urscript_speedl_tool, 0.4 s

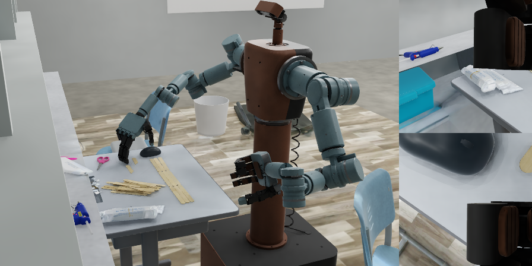R -272 802 2000, 30 86 41, 82 -46 35, 127, tips -79 -49 122, -118 -192 102, -92 -204 99, -14 -82 63, 5 -92 53. L 119 699 1384, -89 33 -31, -33 0 95, 147, tips -81 47 121, -118 210 87, -92 222 82, -12 82 61, 8 92 53. Camera 849, 0 34 94, 100 0 0

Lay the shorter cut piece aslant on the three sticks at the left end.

speedl(in_tool([0.001, 0.008, -0.014, 0.00, 0.00, 0.00]), a=5) # right
rq_move(65) # right
set_thumb([0.004, -0.019, -0.008]) # right
set_index([0.029, 0.048, 0.027]) # right
set_middle([0.030, 0.052, 0.030]) # right
set_ring([0.000, 0.000, 0.000]) # right
set_little([0.000, 0.000, 0.000]) # right
speedl(in_tool([0.000, 0.000, 0.000, 0.00, 0.00, 0.00]), a=5) # left
rq_move(1) # left
set_thumb([0.000, 0.000, 0.000]) # left
set_index([0.000, 0.000, 0.000]) # left
set_middle([0.000, 0.000, 0.000]) # left
set_ring([0.000, 0.000, 0.000]) # left
set_little([0.000, 0.000, 0.000]) # left
